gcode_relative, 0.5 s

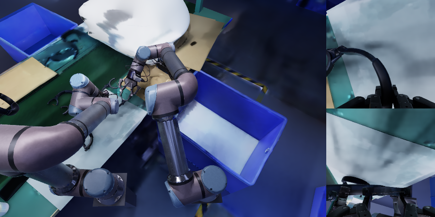R 517 197 124, -75 41 -51, -35 -91 -22, 50. L 481 327 107, 24 -7 -97, -63 75 -21, 21. Camera -146 -21 1048, 52 -2 -85, -3 -100 0

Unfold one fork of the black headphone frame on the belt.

T1 G91 G1 X6.3 Y-6.2 Z15.9 A0.0 B0.0 C0.0 S49.6
T2 G91 G1 X0.0 Y0.0 Z0.0 A0.0 B0.0 C0.0 S0.0
